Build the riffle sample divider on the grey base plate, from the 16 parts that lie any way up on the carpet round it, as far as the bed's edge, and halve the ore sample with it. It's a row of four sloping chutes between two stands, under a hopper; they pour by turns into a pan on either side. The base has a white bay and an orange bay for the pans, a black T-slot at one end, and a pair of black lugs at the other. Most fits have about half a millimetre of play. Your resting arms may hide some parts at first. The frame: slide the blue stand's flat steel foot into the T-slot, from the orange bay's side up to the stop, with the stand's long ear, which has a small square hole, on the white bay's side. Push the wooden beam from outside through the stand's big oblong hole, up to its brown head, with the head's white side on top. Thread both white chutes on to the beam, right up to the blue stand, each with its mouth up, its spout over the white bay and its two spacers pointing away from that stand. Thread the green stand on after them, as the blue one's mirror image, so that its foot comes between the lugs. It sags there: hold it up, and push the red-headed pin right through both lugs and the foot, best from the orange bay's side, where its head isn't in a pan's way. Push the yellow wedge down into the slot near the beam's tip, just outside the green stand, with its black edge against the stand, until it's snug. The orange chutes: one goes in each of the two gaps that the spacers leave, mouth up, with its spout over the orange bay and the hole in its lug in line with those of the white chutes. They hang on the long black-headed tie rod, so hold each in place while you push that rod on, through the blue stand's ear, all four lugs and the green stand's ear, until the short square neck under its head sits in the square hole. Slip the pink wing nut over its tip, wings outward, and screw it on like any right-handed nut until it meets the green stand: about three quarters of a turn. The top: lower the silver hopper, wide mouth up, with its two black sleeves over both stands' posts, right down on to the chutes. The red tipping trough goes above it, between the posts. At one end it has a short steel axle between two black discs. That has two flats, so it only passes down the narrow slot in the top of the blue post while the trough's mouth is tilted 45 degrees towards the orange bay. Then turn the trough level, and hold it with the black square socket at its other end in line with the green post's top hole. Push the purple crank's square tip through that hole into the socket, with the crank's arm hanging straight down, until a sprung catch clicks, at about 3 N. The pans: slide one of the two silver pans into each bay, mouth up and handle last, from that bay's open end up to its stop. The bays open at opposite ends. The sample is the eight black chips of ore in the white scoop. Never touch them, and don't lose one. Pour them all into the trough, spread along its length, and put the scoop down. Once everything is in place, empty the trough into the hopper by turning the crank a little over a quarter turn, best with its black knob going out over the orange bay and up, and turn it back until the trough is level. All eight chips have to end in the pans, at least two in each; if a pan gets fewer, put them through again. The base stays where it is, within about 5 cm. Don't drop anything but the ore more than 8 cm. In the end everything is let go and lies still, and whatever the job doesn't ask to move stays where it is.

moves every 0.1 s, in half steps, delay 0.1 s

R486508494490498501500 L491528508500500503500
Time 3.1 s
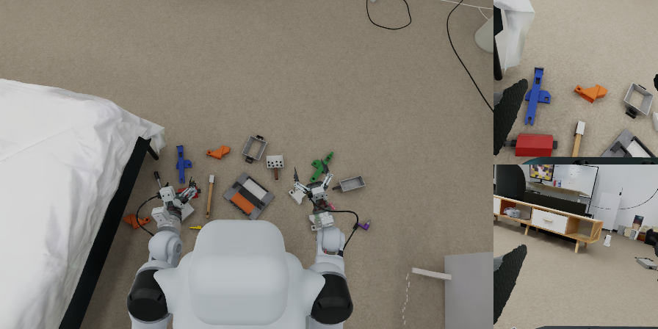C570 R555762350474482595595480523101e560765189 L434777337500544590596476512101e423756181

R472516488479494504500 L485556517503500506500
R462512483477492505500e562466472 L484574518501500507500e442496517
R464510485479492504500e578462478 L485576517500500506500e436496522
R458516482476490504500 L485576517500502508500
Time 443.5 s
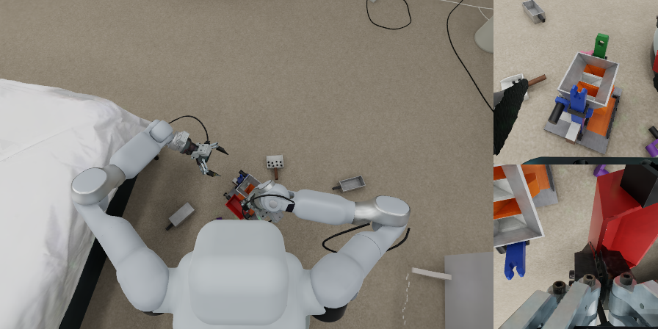C570 R493809322462591519429485431003e610729289 L479793354583549472468500405101e384713303

R530504549522494488498 Le504488507
R528504547520494489498e502464517 Le504486507
R534504562526492489498e502454523
R531504553521494491498
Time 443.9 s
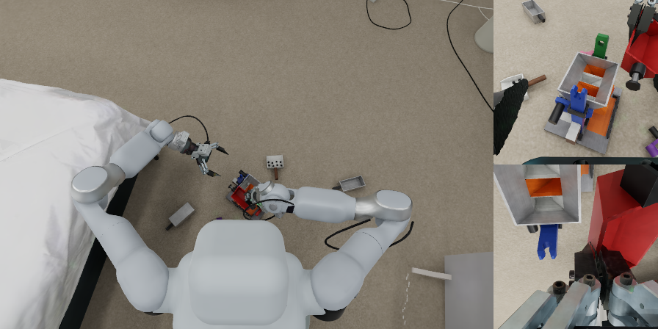C570 R499809334468588534433504426003e610723292 L479793354582549472468500405101e384712303

R530506543517496489498
R526504547520494489498e495468521
R524502546519496491498e494460525
R520502533514496492498
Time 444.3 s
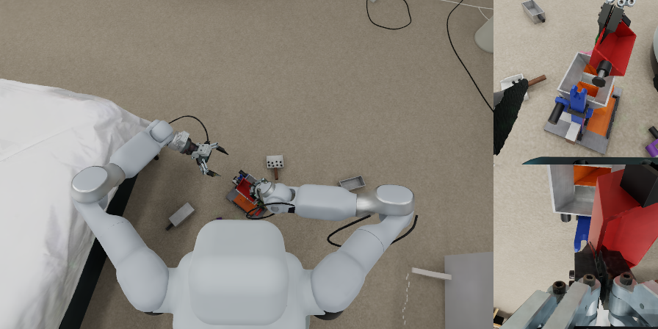C570 R504810342472585544436518425003e609718295 L479793354583549472468500405101e384712303

R515510524510498493498
R509514519507498496498e490478518
R507514516506498497498e490474521
R511512514506498497498
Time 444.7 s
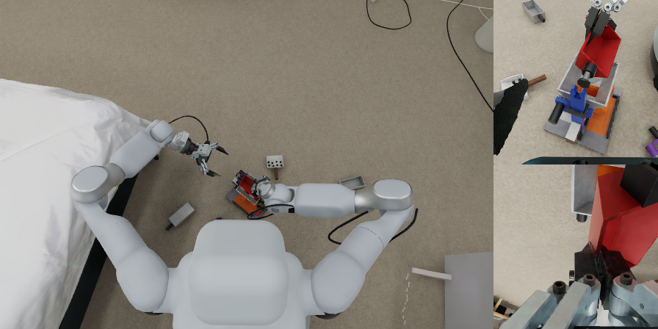C570 R506813346474583549439525425003e608714298 L479793354583549472468500405101e384711303

R510510513
R508510512503500497498e491486514 Le503490506
R507510513506500497498e487482518 Le504488507
R507508513
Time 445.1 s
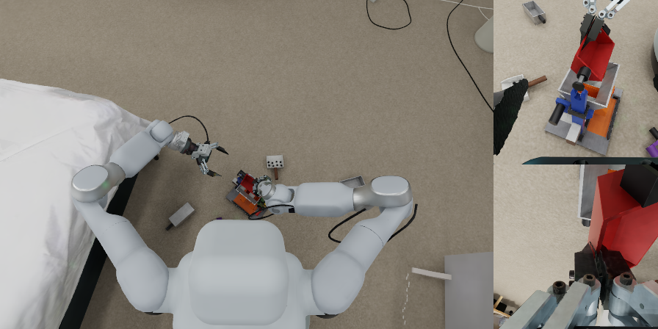C570 R506815348475582551440528425003e607712300 L479793354583549472468500405101e385711304

R507506507
R503500506
R500496506
R501498504
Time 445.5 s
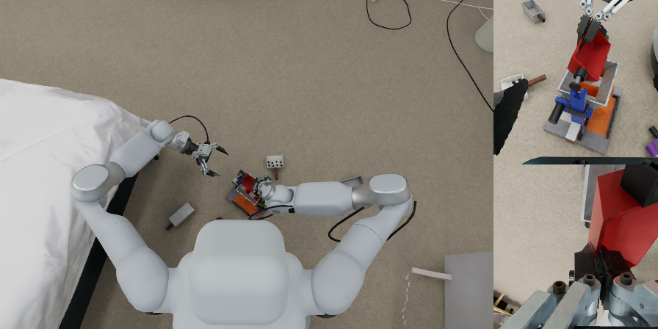C570 R507816348475582551440528425003e606712301 L479793354583549472468500405101e385710304

R501498504
R501498504
hold
hold
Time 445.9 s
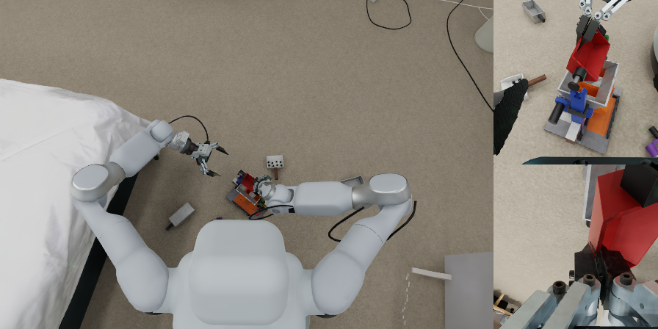C570 R507816349475582552440529426003e606712301 L479793354583549472468500405101e385710304

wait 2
R497504497
R496508496
R496512493499498499498
R497516491e485494514
R499516496e485494514
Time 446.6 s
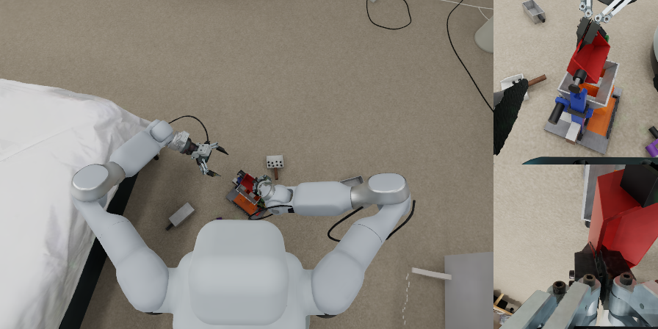C570 R506817348475582551440528425003e605712302 L479793354583549472468500405101e385710304

R500512500
R501512501
R500514500
R500516497
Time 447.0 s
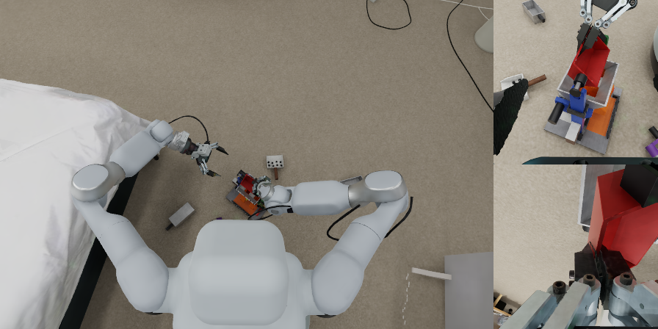C570 R507819348475582552440529425003e603711303 L479793354583549472468500405101e385710304

R499516496
R500514497
R503510497e493498507
R504508499e494496506
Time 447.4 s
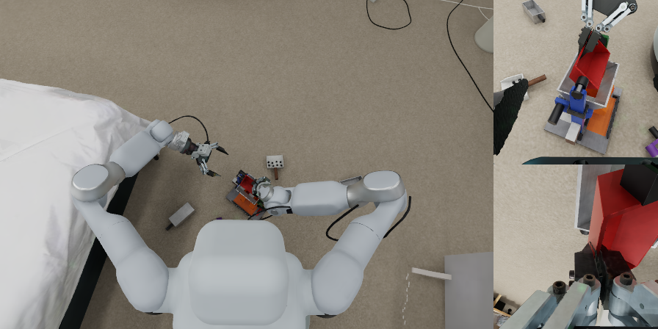C570 R506821348475582551440528425003e603712303 L479793354583549472468500405101e385710304

R503506500
R503506500
R503506500
R503504500
R503504500
R503504500
R503504500
R503504500
R503504500
R503504500
R504504499499502496498
R504502499496504493498
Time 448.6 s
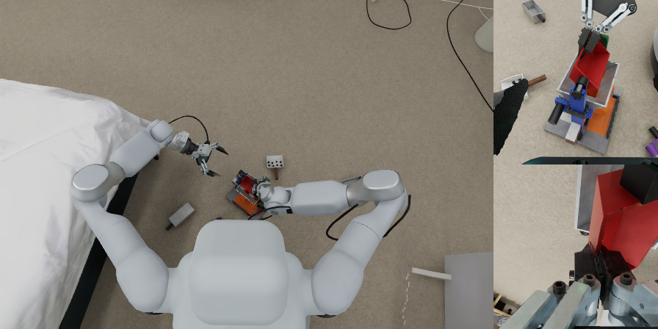C570 R506821348476582551440529425003e602711304 L479793354583549472468500405101e385710304

R501500499497502491498
R500500500500500492498
R499502499e483490517
R500504500e484488515
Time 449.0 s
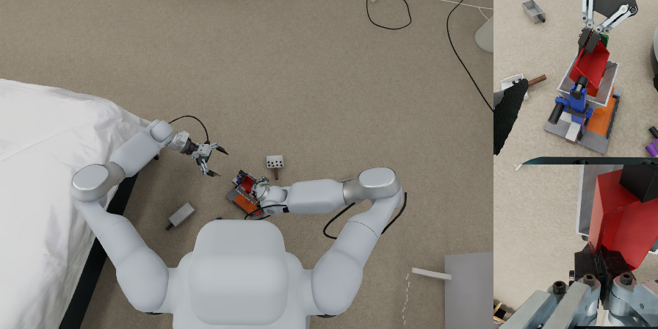C570 R507821348480584551441531426003e600711306 L479793354583549472468500405101e385710304

R501506501496500501498
R500508500491500505498
R500506500500500500498
R500504503510500493498
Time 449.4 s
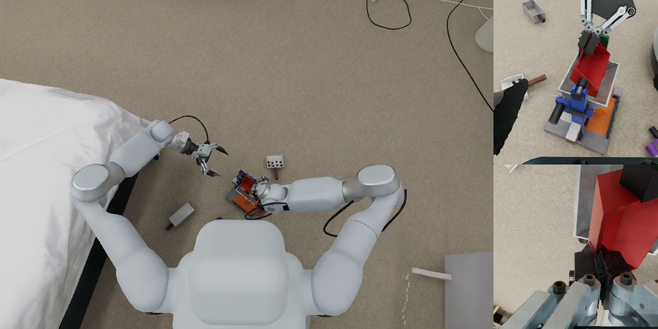C570 R507822348480585549440529425003e599709307 L479793354583549472468500405101e385710304

R496508496500500500498
R496510496488500508498e504486499
R503504503500500500498e494494506
R504500504514500489498
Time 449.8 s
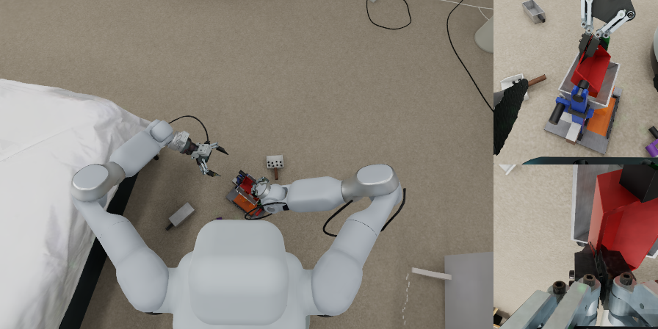C570 R507823348480585549440529425003e598710308 L479793354583549472468500405101e385710304

R496506496504500496498
R494512494493500504498
R501506501
hold
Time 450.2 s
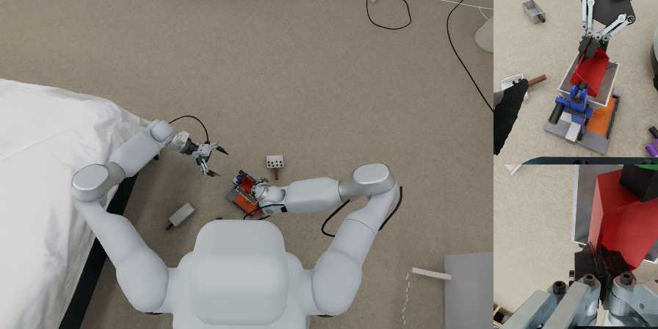C570 R507825348480585549440530425003e597710309 L479793354583549472468500405101e385710304

hold
hold
R500502500494500506498
R500504500488500508498
R501504501487500510498
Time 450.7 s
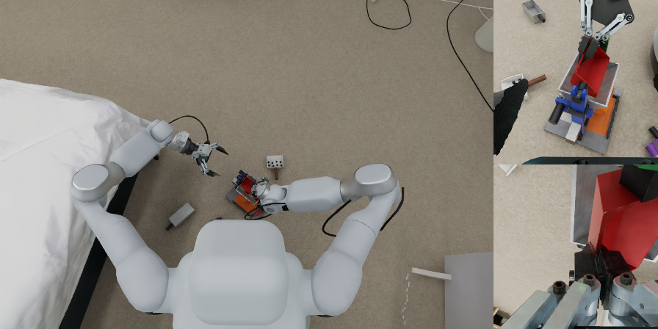C570 R506825348477586546439524424003e598709308 L479793354583549472468500405101e385710304

R500504500486502511498
R500504500483502514498
R499506499480500516498
R500506500478500518498
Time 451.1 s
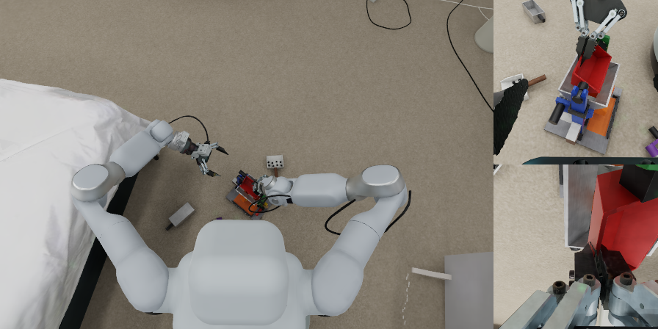C570 R506826347469589534438508422003e602707306 L479793354583549472468500405101e385710304

R501506501477500516498
R501506501477500516498
R501506501478500518498
R501506501478502518498
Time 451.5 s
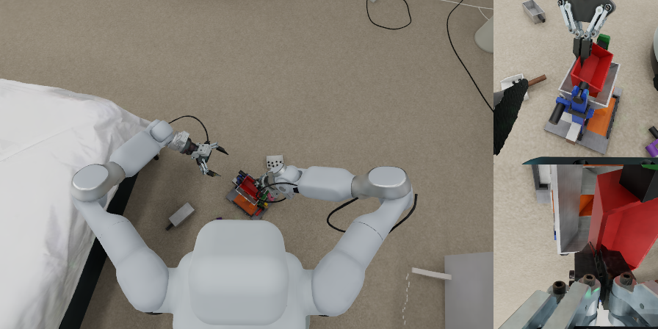C570 R506827346457588519439486422003e604706304 L479793354583549472468500405101e385710304

R500506503478502518498
R500508503478502518498
R501508501478502518498
R500508500478500518498
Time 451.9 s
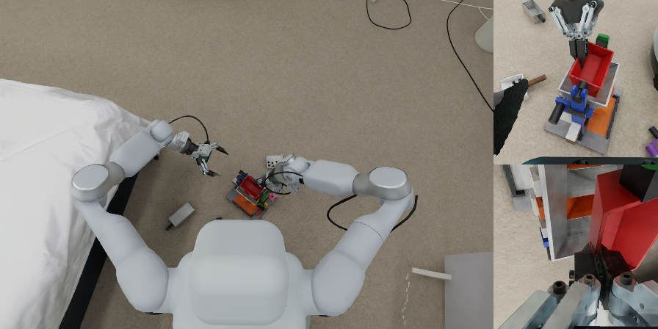C570 R505828346445583505441465427003e604707303 L479793354583549472468500405101e385710304

R499508501477500519498
R500506503487502510498
R501504504
R496500498
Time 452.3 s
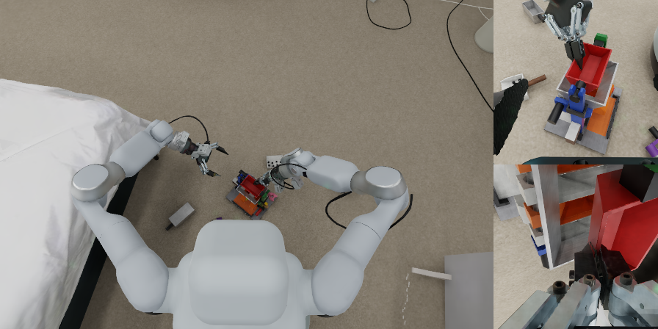C570 R506829346439579497444454431003e603709304 L479793354583549472468500405101e385710304

hold
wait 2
L497516491493486507500
L495532483485474514500
L491540467481474518500
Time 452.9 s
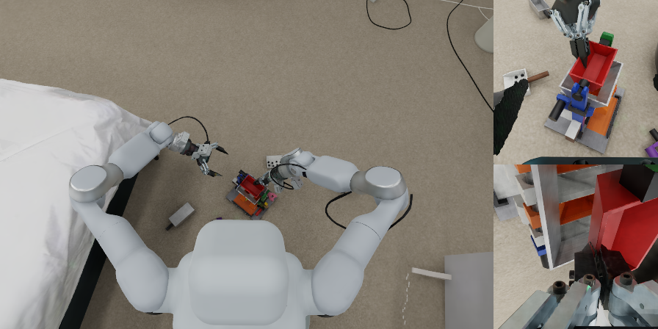C570 R505829346439579497444454431003e603709304 L478796354583552479479494402101e382709302

L495538466483474519500
L497536467484472518500
L495536466483472517500
L497536465481474518500
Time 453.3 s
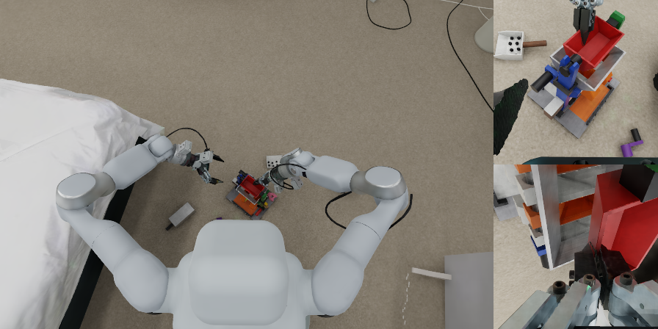C570 R505829346439579497444454431003e603709304 L476805349578561490503480402101e376707296

L498534466481474518500
L498534469483472517500e479508473
L495536469484472518500e482512473
L498534469483472517500
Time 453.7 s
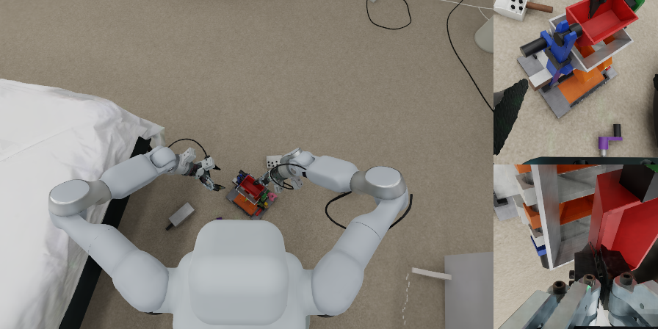C570 R505829346439579497444454431003e603709304 L474813344570571497527470409101e373707292

L501530469484472515500
L497534470484472518500
L498534469483472517500
L501532472483472517500
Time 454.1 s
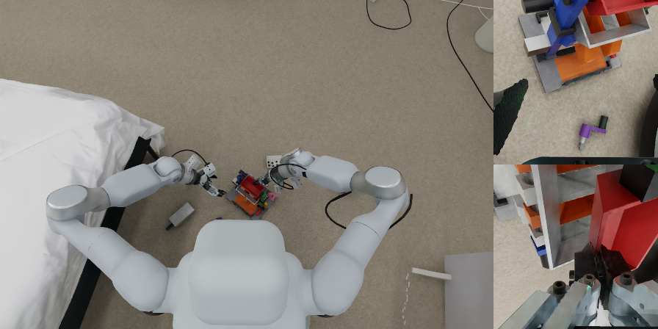C570 R505829346439579497444454431003e603709304 L473821339560580503551465421101e371710289

L498534469483474517500
L499534470483474517500
L498536472484472518500e515502519
L499534473484472518500e521498527
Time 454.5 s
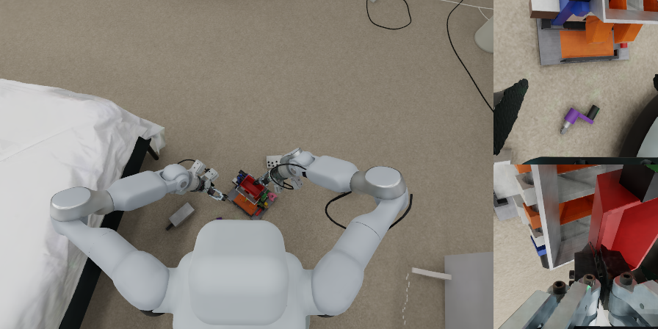C570 R505829346439579497444454431003e603709304 L472828334548588504571464440101e373712290

L497536470484474518500
L495536472484474518500
L497538470481472518500
L498534474483472517500e532508533
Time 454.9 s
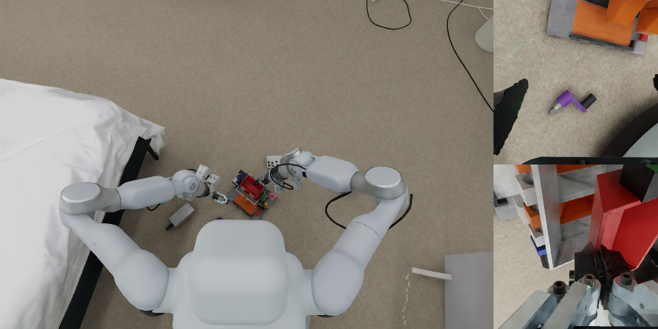C570 R505829346439579497444454431003e603709304 L470836328534594501587469461101e378714295

L496536479484472518500e534504536
L488540478484472521500
L492540477485472519500
L491540476484470518500
